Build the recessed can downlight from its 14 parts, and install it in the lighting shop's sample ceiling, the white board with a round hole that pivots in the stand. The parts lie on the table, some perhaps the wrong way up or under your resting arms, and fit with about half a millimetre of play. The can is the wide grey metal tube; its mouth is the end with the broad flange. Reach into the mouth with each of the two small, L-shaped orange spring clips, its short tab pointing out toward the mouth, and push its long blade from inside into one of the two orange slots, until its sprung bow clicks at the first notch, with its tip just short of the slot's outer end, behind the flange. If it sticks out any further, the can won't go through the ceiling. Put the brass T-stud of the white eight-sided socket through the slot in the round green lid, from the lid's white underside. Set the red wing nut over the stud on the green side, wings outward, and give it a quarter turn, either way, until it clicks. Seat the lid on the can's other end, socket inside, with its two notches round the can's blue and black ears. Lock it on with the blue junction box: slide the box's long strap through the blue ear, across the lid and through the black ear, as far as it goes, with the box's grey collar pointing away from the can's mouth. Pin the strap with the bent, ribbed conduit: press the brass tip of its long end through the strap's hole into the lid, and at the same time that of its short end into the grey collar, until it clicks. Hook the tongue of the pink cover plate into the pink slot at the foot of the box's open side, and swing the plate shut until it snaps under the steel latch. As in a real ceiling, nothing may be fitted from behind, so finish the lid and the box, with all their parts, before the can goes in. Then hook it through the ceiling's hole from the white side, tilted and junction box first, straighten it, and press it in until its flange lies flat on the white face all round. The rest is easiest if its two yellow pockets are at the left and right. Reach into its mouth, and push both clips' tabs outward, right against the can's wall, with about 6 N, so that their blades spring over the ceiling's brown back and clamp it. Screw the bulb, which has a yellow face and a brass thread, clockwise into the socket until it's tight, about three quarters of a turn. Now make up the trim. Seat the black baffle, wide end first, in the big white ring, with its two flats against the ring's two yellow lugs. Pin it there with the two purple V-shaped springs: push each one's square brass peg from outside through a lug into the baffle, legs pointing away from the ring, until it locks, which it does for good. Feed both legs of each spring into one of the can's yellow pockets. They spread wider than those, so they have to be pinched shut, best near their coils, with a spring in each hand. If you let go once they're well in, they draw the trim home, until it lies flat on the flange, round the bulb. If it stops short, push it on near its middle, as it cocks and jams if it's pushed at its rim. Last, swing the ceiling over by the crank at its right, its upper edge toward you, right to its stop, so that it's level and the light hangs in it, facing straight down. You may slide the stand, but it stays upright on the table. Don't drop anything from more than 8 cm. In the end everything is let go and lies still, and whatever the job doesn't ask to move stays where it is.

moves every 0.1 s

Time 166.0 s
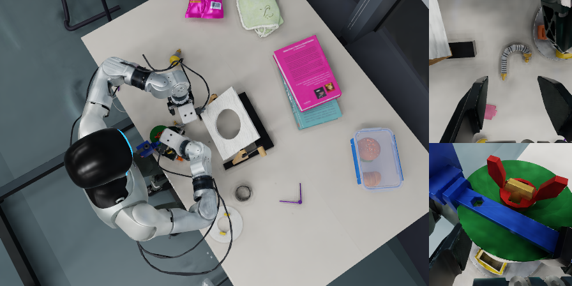C576 R457798327424552539545497589071e495762264 L476791348499599486408493461053e432739361

L504508504506501501500e509493497
R501502500 L501509501504501503500
R501502500 L500510500504501503500
R501502500 L502506501504501502500
L503503502504501500500
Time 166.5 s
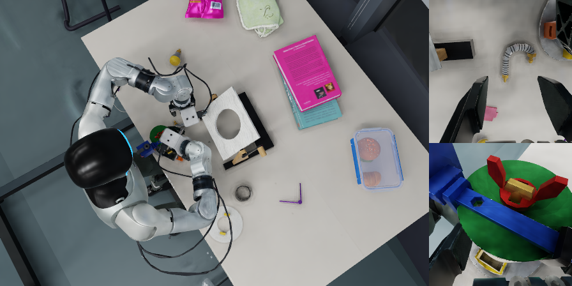C576 R457798327424552539544497590071e495762264 L476795348495599490408491461053e435738360

L504500503503501499500
L504499503502501499500
L503499502
L503499501
L503499501502502499500
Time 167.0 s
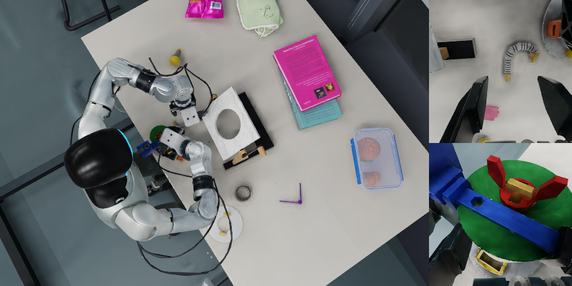C576 R457798327424551539544497590071e495762264 L476795349495600491408492461053e435738360

L502499501
hold
hold
hold
hold
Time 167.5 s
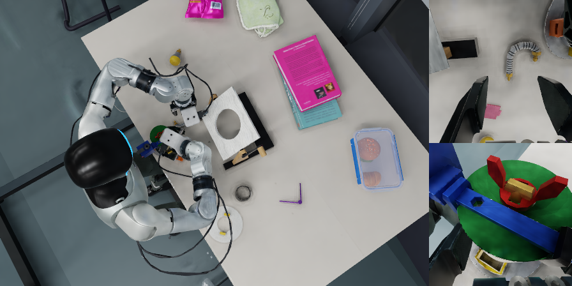C576 R457798327424551539544497590071e495762264 L477795349496600493408493462053e435738360

R500501500499500500514
R500501500499500500514
R499499499500500501509
R499497500
R500496500
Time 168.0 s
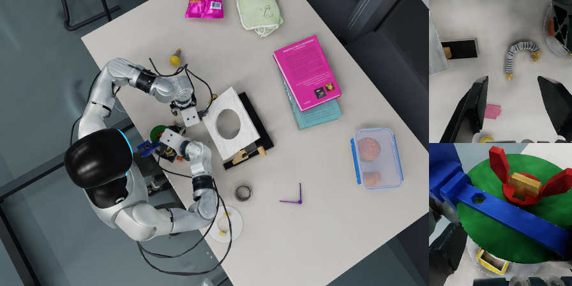C576 R457799327424552539545499589083e495762264 L477795349496600493408493462053e435738360

R500496501
R511489495
R522483489
R527475479503504502500
R524471473506507505500
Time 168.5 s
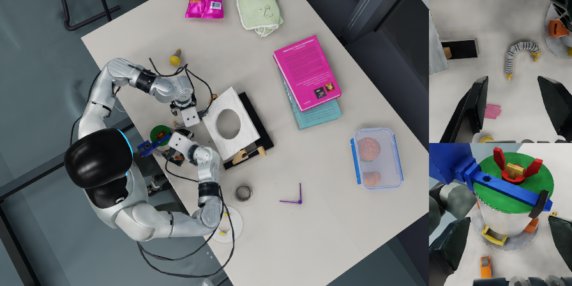C576 R464795323425552541547498588083e497759259 L477795349496600493408493462053e435738360

R518470469509512508500
R512471471511514509500
R507475478512516509500
R504479484513517509500
R501485490513517509500
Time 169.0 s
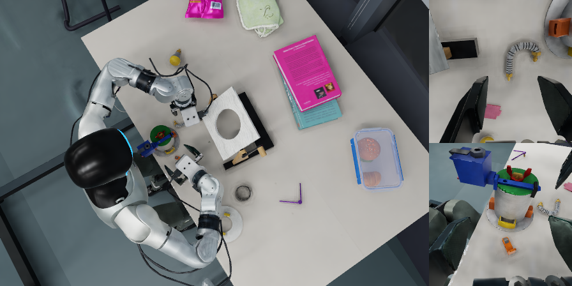C576 R470785309433534566569495572083e494756236 L477795349496600493408493462053e436738360

R500489494512518509500
R496495500512518509500
R494500503511518508500e478519486
R490507509511517507500e476527493
R488510513511517507500
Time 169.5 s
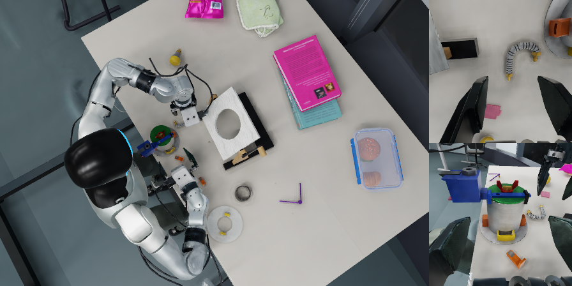C576 R467784311452511587587496549083e485763228 L477795349496600493408493462053e436738360

R492509509507511503500
R491512507503507502500
R490512507502505502500
R488513507502505504500
R489513505501504503500
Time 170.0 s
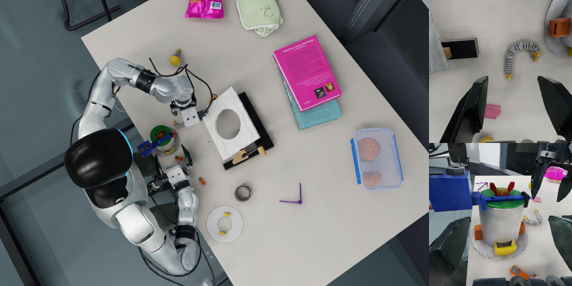C576 R465788316463502593593497537083e479770230 L477795349496600493408493462053e436738360

R490511504500503502500
R490510503500502502500
R490509502500502502500
R490509502500502502500
R489509503500502502500
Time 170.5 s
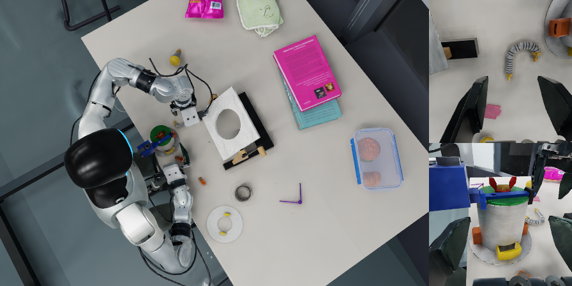C576 R463790318468499595595498532083e476774232 L477795349496600493408493462053e436738360

R490508501
R492506499
R493504498
R492503498
R492503498
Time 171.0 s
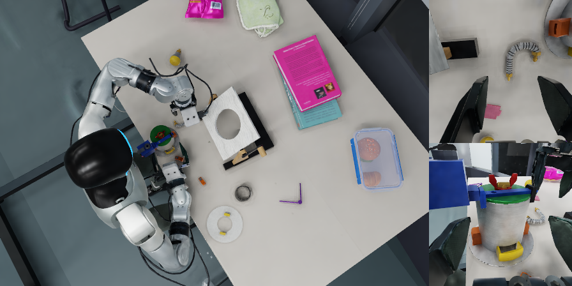C576 R462791319469499595595498531083e474775233 L477795349496600493408493462053e436738360

R492503498
R494502498
R496501499
R498500500
hold
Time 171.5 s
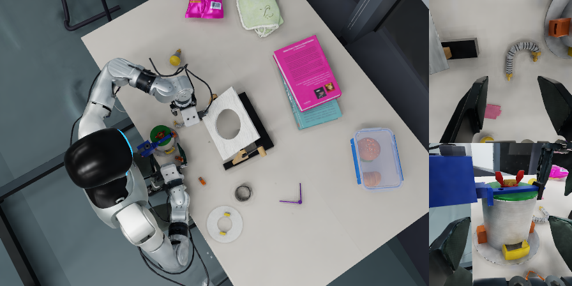C576 R461792318468499595595499532083e474775233 L477795349496600493408493462053e436738360

hold
hold
R498501509500499500500 L500509499500500500470
R496502516500498500500 L500517498500500500470
R497503515 L500517498500499500483
R498505511 L500515500
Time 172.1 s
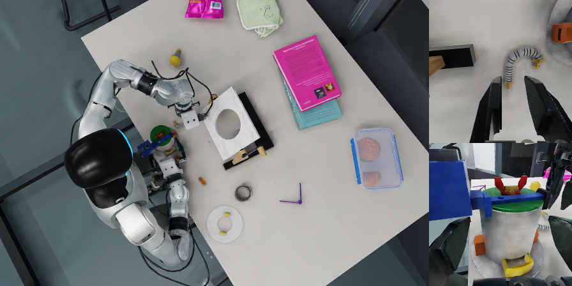C576 R460791323467498594594499533083e474777236 L477798348495600492407493463023e436740360

R498504510 L499514501
R498503511 L499514501
R498503509 L499511501
R499503508 L499510500
R500503505 L499507501
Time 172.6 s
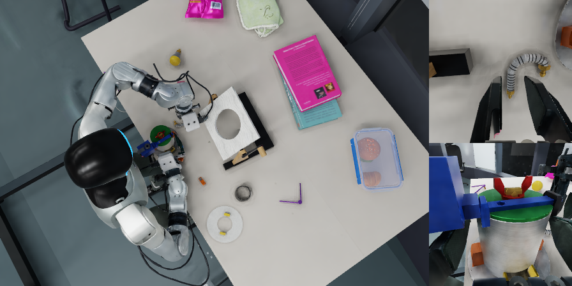C576 R458792327466499594594500534083e474779240 L477803347496600492408493462023e437743359

R500503505 L499508501
R499502506 L498509501
R499501506 L498509500
R500502504 L497508500
R501502502 L497506500
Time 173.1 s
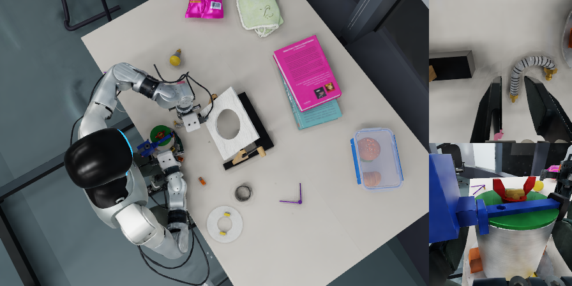C576 R457792329467499594594500533083e474779241 L478805348497600493408495462023e437744359

R501502501 L496505500
L496505500
R501501501500500499476 L496505500500500501477
R501500501500500499476 L496505500500500501477
R500500500500499500487 L497503500500500501491
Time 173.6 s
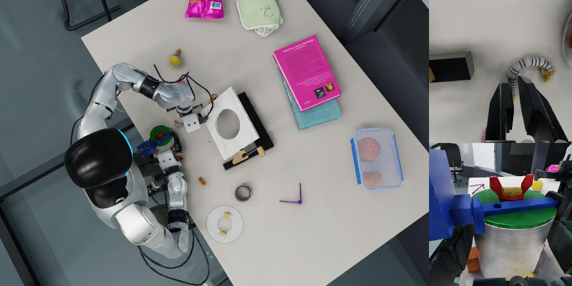C576 R458792329467500594594499533071e474779242 L478805348497600492407495463009e437744359

R500500500500499500488 L496503500500500501492
R500500500500500500488 L496503500500499501492
R501500500500500500488 L496503500
L497503500
L497503500
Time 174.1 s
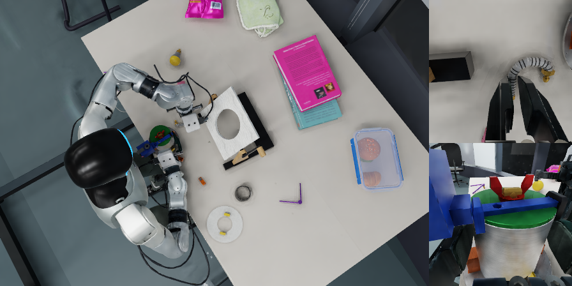C576 R458792329466500594594499534071e474779242 L478805348497600493407495463009e436744359

L496503500
L496503500
L497503500
L497503500
L497503500
L496503500
L496503499
L497503500
L497503500
L496503500
L497503500
L496484499498500501492
L495465498
L495453492491499496492
L496451485485498491492
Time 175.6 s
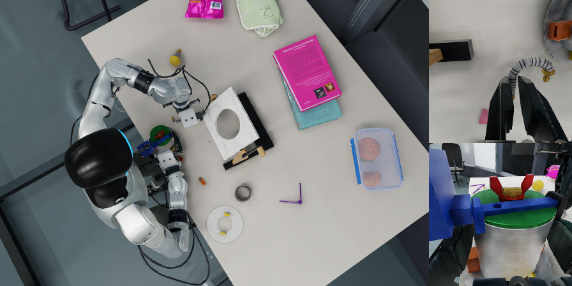C576 R458792329466500594594499534071e474779242 L475795348498599489409494460009e433739361

L495456482480498489492
L496458479479500487492
L496462479479500487492
L496463480480499486492
L497466480480499486492
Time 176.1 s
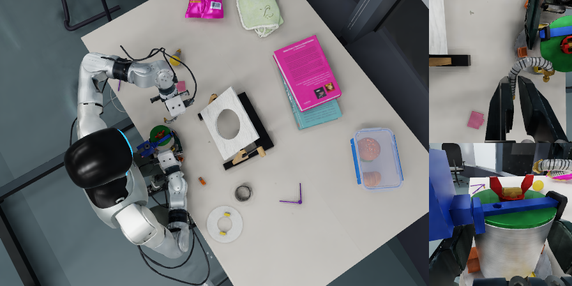C576 R458792329466500594594499534071e474779242 L471780342514591462410496456009e418734362

L496468481479499486492
L497470480479499486492
L496470481479499485492
L496472481480499485492
L496474481480499485492
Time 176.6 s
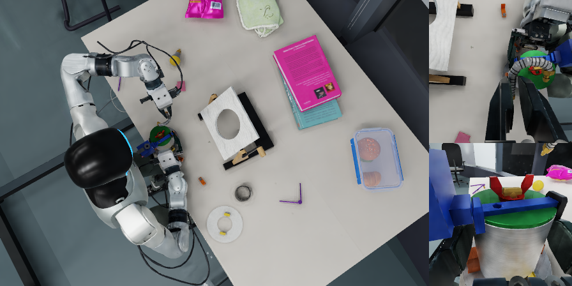C576 R458792329466500594594499534071e474779242 L467772337529575441412497453009e407732361

L497476481479499485492
L496478482479498485492
L496481483479498485492
L495483484479497485492
L495486485479497485492
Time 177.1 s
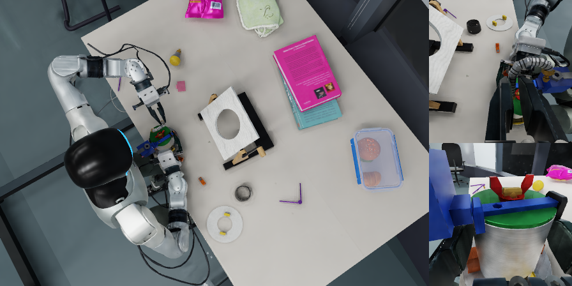C576 R458792329466500594594499534071e474779242 L464766329544545422413499450009e400729357

L494488486480496486492
L494491487480496486492
L494493488480496486492
L494497489479496486492
L494501491480495487492
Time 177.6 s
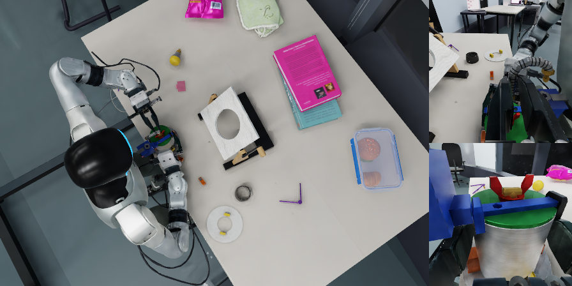C576 R458792329466500594594499534071e474779242 L460766323552511415415499447009e399734358

L494506493483495489492
L494509495488496491492
L495509496492497493492
L497505499495498496492
L498505500498498498492
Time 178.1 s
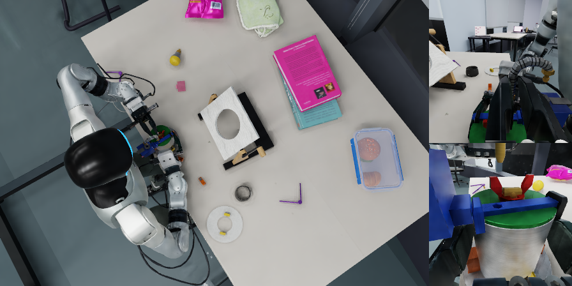C576 R458792329466500594594499534071e474779242 L458769320556491417417499444009e400745359

L499506501
L498507500
L499507501
L499508501498499500492
L499507501
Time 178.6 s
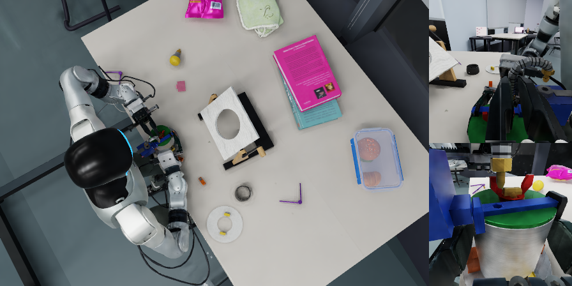C576 R458792329466500594594499534071e474779242 L458772320556491418418499443009e401748359

L499503501
L499500501
hold
hold
hold
hold
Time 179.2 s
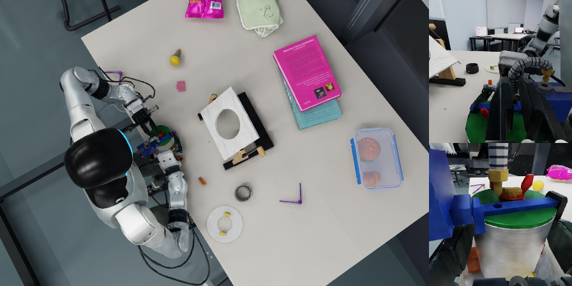C576 R458792329466500594594499534071e474779242 L458774320556490418418499443009e401749358

hold
hold
hold
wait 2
L500502500501500500492
L499503499502500499492
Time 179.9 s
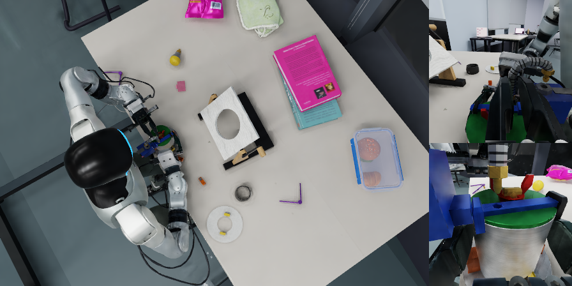C576 R458792329466500594594499534071e474779242 L458773320557490419418499443009e401749358

L499503499
L499503498
L500504499
L499506499
L499508499
